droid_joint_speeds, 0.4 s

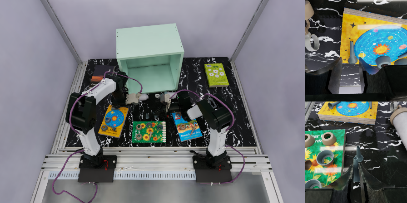R joints 26 111 38 50 -62 -19, 273 -4 67, -2 98 -18, 100 1 -5, 9. L joints -19 106 77 -60 2 72, 324 232 68, 0 -4 -100, -100 0 0, 29. Camera -170 -14 957, 51 3 -86, 1 -100 -2

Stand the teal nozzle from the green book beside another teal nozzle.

[0.00, 0.01, 0.00, 0.03, 0.00, 0.02, 0.98, 0.00, 0.01, 0.01, -0.02, 0.01, 0.00, 0.66]
